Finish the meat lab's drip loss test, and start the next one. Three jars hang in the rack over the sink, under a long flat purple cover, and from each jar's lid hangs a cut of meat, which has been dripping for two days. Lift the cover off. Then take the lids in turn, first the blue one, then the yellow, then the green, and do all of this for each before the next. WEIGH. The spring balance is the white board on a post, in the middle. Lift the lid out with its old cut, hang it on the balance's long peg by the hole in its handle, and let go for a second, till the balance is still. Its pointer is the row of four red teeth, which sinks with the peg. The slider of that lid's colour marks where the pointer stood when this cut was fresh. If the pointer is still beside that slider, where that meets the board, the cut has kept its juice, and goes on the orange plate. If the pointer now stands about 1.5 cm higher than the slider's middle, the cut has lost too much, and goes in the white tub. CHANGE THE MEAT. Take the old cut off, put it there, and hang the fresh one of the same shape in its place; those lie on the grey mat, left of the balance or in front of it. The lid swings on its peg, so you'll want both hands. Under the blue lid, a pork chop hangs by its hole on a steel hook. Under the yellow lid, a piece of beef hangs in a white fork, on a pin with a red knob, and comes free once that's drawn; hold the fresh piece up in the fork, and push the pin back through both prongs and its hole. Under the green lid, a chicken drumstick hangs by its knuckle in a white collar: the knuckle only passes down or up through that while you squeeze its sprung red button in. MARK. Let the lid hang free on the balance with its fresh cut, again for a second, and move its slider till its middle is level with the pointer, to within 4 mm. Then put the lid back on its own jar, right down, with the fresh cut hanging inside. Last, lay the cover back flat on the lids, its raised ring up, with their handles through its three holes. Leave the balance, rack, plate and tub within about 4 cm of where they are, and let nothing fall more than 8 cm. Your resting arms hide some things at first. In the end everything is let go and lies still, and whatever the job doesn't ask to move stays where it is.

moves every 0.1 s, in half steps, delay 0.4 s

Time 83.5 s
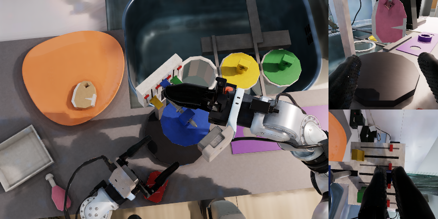C575 R501633295405511530489401503013e576655262 L500681278574496567567500426068e468677201

R499504502
R529500494496500499531
R557498483492500500531
R553498482482500499517
R532494484473498500500
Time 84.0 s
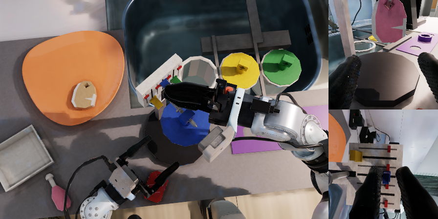C575 R500633295405511530489401503019e577654262 L500681278574496567567500426068e468677201

R517500492465500500500
R516506496461502499500
R513510498459502498500
R513508500459500498500
